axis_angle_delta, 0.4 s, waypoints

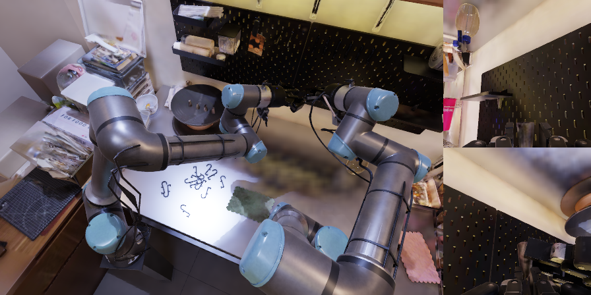R 484 -306 424, 76 29 -57, -36 93 0, 11. L 485 -293 395, 34 -89 -29, 93 36 0, 30. Camera -192 -24 1038, 56 3 -83, 6 -100 0

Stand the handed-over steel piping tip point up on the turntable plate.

right position: 0.0 0.0 0.0; rotation: 0.23 0.52 0.83 0.2; gripper: 0.0
left position: 0.1 -0.7 -0.1; rotation: 0.70 0.54 -0.47 0.3; gripper: 3.0
